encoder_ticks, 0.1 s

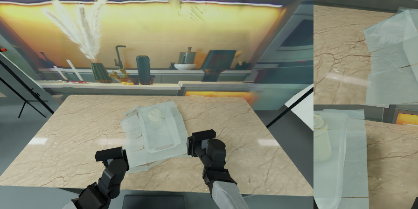R joints -6 71 32 13 -16 -8, 360 -220 110, 88 19 -43, 21 -98 0, 44. L joints -36 59 28 -5 -43 -25, 281 144 111, 88 20 -43, 21 -98 -1, 44. Camera 79 -45 700, 70 2 -72, 1 -100 -1
1976,2860,2413,2195,1861,1957,44,1637,2717,2368,1995,1564,1763,44

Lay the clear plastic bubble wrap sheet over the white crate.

1970,2850,2428,2170,1856,1954,44,1642,2704,2380,1971,1565,1771,44
